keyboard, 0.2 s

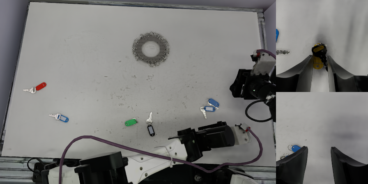R 389 663 172, -1 82 57, 100 0 1, 41. L 296 719 -5, 73 67 13, 20 -3 -98, 27. Camera 767, 1 97 22, 100 -1 0

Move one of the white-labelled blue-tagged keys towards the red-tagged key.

L> d3 f8 w1 x27
